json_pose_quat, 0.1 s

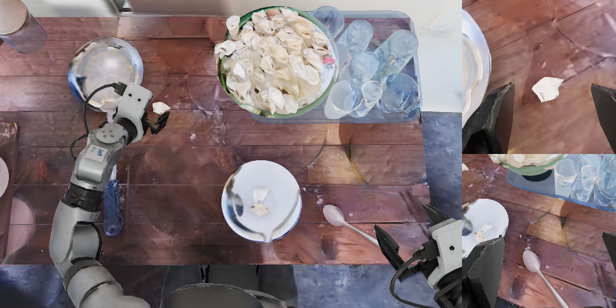R 165 -277 244, 74 33 -58, 38 -92 -3, 80. L 410 159 54, 65 -35 -68, -48 -88 0, 63. Camera 150 -7 865, 19 0 -98, 0 -100 0
{"right": {"position": [0.165, -0.277, 0.244], "rotation": [0.101, -0.874, -0.167, -0.445], "gripper": 0.080}, "left": {"position": [0.410, 0.159, 0.054], "rotation": [0.099, 0.887, -0.225, 0.391], "gripper": 0.063}}

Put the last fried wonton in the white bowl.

{"left": {"position": [0.411, 0.161, 0.049], "rotation": [0.096, 0.889, -0.217, 0.391]}}
